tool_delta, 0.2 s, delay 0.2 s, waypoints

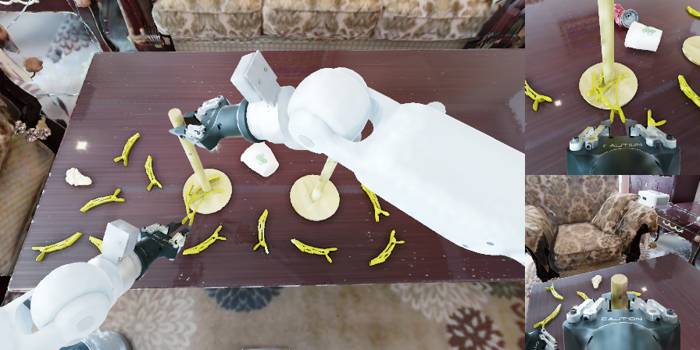R -156 410 305, -81 50 30, 34 0 94, 22. L -184 649 187, 27 76 58, 91 -1 -41, 23. Camera 707, 1 89 45, 100 -1 0

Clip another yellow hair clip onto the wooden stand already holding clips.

R500500500501500500487 L508499509501500501490
